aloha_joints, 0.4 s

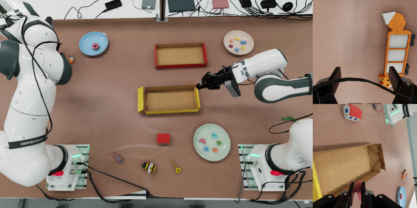R joints 111 -62 -100 -156 -42 168 -129, 344 -180 177, -9 78 -61, 17 62 77, 16. L joints 152 -64 -117 -84 -59 111 127, 685 707 91, 0 0 -100, -100 -9 0, 80. Camera -12 26 938, 33 2 -94, -1 -100 -2
[2.646, -1.111, -2.034, -1.473, -1.030, 1.946, 2.225, 0.90, 1.931, -1.076, -1.750, -2.720, -0.736, 2.928, -2.258, 0.18]

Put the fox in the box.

[2.492, -1.015, -2.018, -1.782, -1.052, 2.070, 2.331, 0.90, 1.931, -1.076, -1.750, -2.720, -0.736, 2.928, -2.258, 0.00]
